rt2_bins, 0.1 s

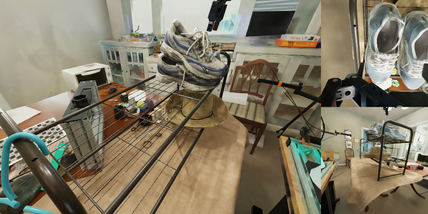R 544 -215 507, 18 -1 -98, 5 100 -1, 88. Camera 379 518 532, 45 -73 -52, -85 -52 -2

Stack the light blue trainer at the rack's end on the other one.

0 133 127 118 128 119 126 14
